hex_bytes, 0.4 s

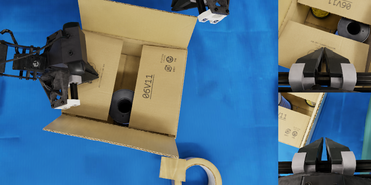R 90 489 296, -52 85 -9, -19 -1 98, 0. L -93 558 160, 63 77 8, 14 -1 -99, 0. Camera 681, 2 98 21, 100 -2 0

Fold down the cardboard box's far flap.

7C17D787C800800800FFF8038007FC800800800FFF
